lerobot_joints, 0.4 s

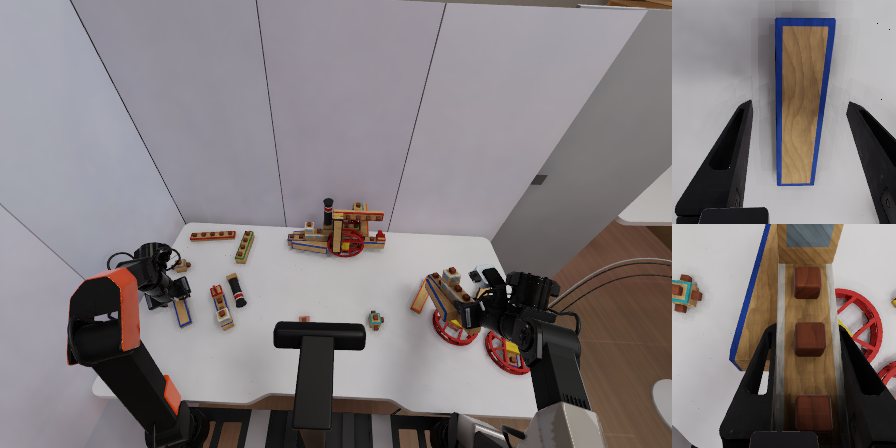R joints -17 67 -65 46 22 -23, 239 -331 208, 68 18 -71, 25 -97 0, 32. L joints 19 101 -61 31 1 -13, 303 444 38, 24 13 -96, 55 -83 3, 58. Camera -100 -13 808, 70 -1 -72, 3 -100 4
{"right_j1.pos": -16.9, "right_j2.pos": 67.0, "right_j3.pos": -65.5, "right_j4.pos": 45.7, "right_j5.pos": 22.4, "right_j6.pos": -22.9, "right_grip.pos": 33, "left_j1.pos": 19.3, "left_j2.pos": 101.0, "left_j3.pos": -61.5, "left_j4.pos": 31.3, "left_j5.pos": 1.5, "left_j6.pos": -13.3, "left_grip.pos": 60}

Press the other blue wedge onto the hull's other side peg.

{"right_j1.pos": -16.9, "right_j2.pos": 67.0, "right_j3.pos": -65.5, "right_j4.pos": 45.7, "right_j5.pos": 22.4, "right_j6.pos": -22.9, "right_grip.pos": 0, "left_j1.pos": 19.3, "left_j2.pos": 103.4, "left_j3.pos": -59.6, "left_j4.pos": 27.7, "left_j5.pos": 1.5, "left_j6.pos": -13.3, "left_grip.pos": 61}
